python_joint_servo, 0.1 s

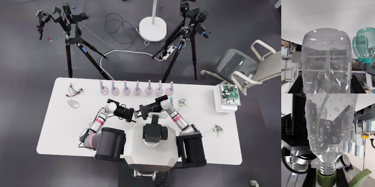R joints -31 -22 31 -98 -92 71 9, 204 96 258, -32 90 -29, -94 -34 -2, 28. L joints -14 39 -20 -95 96 71 8, 203 98 159, -17 -84 -52, 98 -20 0, 65. Camera -6 52 1386, 32 2 -95, 5 -100 0
right.servo_j([-0.534, -0.382, 0.540, -1.707, -1.608, 1.236, 0.164])
right.gripper.move(0.028)
left.servo_j([-0.251, 0.688, -0.355, -1.660, 1.673, 1.232, 0.138])
left.gripper.move(0.065)

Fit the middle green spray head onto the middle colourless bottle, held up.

right.servo_j([-0.533, -0.381, 0.541, -1.697, -1.609, 1.235, 0.155])
right.gripper.move(0.000)
left.gripper.move(0.024)
